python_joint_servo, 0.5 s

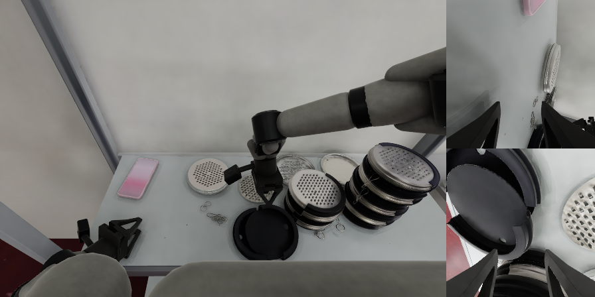R joints -74 17 -96 -85 23 53 -58, 405 -74 91, -27 -16 -95, 96 3 -27, 44. L joints 49 27 39 -122 113 54 8, 340 284 34, 79 -45 -42, 37 -20 91, 39. Torso joints 709. Base. Camera 65 63 618, 71 -2 -71, -1 -100 2
right.servo_j([-1.295, 0.300, -1.680, -1.491, 0.404, 0.926, -1.013])
right.gripper.move(0.044)
left.servo_j([0.850, 0.468, 0.674, -2.123, 1.978, 0.946, 0.134])
left.gripper.move(0.039)
torso.move(0.709)
base.move(0.000, 0.000, 0.000)

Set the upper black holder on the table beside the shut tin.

right.servo_j([-1.238, 0.300, -1.691, -1.460, 0.395, 0.921, -0.982])
left.servo_j([0.849, 0.466, 0.674, -2.123, 1.978, 0.948, 0.134])
left.gripper.move(0.040)
base.move(0.000, 0.000, 0.001)
